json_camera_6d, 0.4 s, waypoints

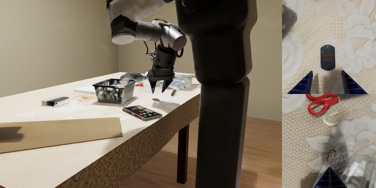R 111 -103 1492, -32 89 32, 34 -21 92, 0. L 78 -14 1157, -15 74 66, 95 -7 30, 46. Camera 294, 0 -97 -22
{"right": {"position": [0.111, -0.103, 1.492], "rotation": [-0.884, -0.403, 0.235, 0.338, -0.206, 0.918], "gripper": 0.000}, "left": {"position": [0.078, -0.014, 1.157], "rotation": [-0.266, -0.671, 0.692, 0.952, -0.071, 0.298], "gripper": 0.046}}

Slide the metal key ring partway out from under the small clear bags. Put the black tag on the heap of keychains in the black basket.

{"right": {"position": [0.110, -0.104, 1.493], "rotation": [-0.885, -0.404, 0.231, 0.336, -0.210, 0.918], "gripper": 0.000}, "left": {"position": [0.077, -0.001, 1.161], "rotation": [-0.269, -0.670, 0.691, 0.951, -0.071, 0.301], "gripper": 0.045}}
